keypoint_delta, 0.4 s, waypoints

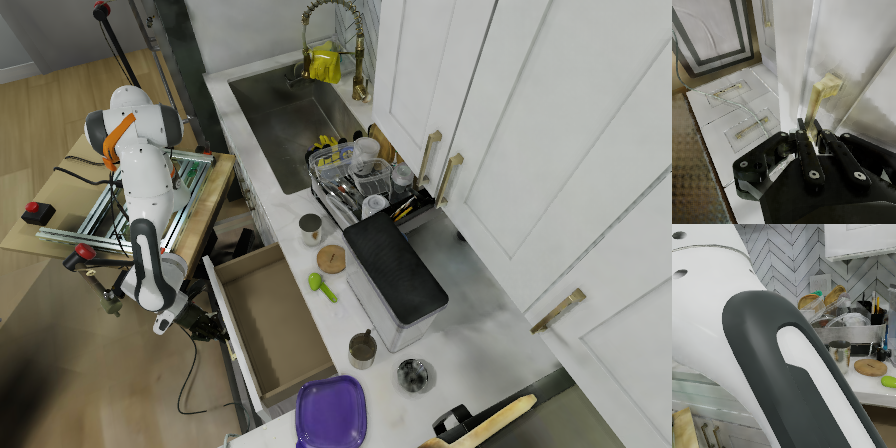R -353 1236 414, 69 66 -29, 72 -61 33, 12. Camera 1092, 0 83 56, 100 1 0

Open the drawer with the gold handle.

R500500502490508496512488507
